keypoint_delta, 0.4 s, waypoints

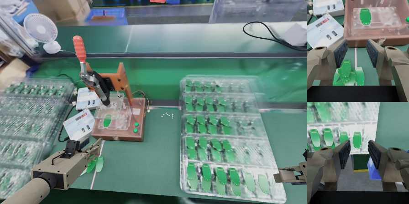R 334 443 26, 0 100 0, 99 0 -13, 31. L -234 461 141, 5 74 67, 99 3 -10, 34. Camera 561, -5 84 54, 100 5 0

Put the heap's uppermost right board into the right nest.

R500500500504500499496500501 L462531473490531459499529461
